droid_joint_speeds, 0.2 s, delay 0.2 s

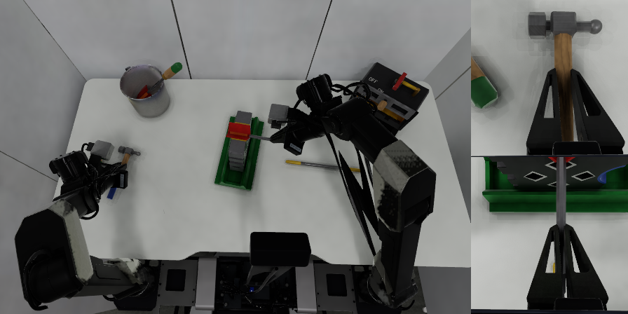R joints 29 122 -112 52 30 -44, 353 -39 135, 11 63 -77, 98 -17 0, 8. L joints 25 90 -31 -8 -25 28, 304 397 41, 68 -12 -72, -20 -98 -2, 15. Camera 8 42 824, 39 3 -92, 3 -100 -2

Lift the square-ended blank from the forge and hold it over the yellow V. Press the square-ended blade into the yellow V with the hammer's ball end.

[0.00, 0.00, 0.00, 0.00, 0.00, 0.00, 1.00, 0.02, 0.11, 0.14, -0.24, -0.01, -0.03, 1.00]
